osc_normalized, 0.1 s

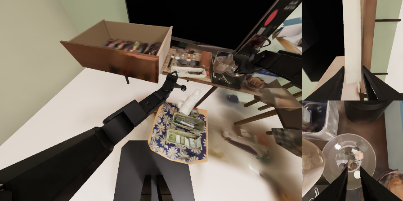R 686 -576 36, 44 -16 -88, -32 -95 1, 25. L 673 -139 21, 89 -46 -1, 0 0 -100, 39. Base. Camera 219 25 437, 51 0 -86, 0 -100 0

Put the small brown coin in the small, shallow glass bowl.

[0.002, 0.012, 0.125, 0.002, 0.013, 0.001, 0.49, 0.000, 0.000, 0.000, 0.000, 0.000, 0.000, -0.20, 0.000, 0.000, 0.000]
